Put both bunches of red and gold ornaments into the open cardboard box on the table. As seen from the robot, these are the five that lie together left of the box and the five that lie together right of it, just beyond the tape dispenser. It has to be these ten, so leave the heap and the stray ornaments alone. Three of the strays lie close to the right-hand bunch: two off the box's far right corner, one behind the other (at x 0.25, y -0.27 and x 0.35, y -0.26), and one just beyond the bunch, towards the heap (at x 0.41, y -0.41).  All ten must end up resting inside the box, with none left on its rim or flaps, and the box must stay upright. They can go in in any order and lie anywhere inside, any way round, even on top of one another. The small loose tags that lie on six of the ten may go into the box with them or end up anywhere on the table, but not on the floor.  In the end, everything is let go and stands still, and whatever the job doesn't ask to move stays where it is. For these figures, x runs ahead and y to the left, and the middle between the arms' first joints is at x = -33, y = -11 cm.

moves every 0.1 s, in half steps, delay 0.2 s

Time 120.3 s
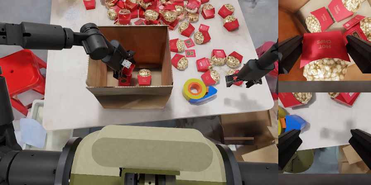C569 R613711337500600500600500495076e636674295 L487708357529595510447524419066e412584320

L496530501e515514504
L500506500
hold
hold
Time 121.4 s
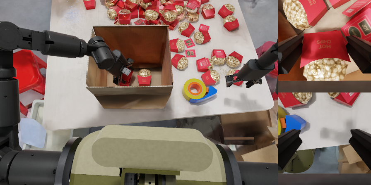C569 R613711337500600500600500495076e636674295 L484723358524596510445523419066e420591322

L500502500500500500512
L500500500500500500510
L500500500500500500505
hold
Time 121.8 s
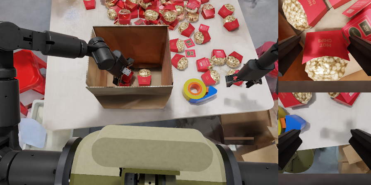C569 R613711337500600500600500495076e636674295 L484723358525596510445523420075e420591322

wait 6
L500490498e492498499
L503464495e479486497
L505428495498500498500e466472489
L505392493e453458483
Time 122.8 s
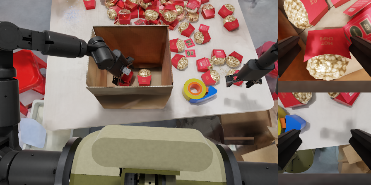C569 R613711337500600500600500495076e636674295 L484722359525596511446523419075e419590322

L498368488500502500500e442452477
L492346487504504499500e432448468
L477338483508502501500e427450463
L469334481510502502500e427456459
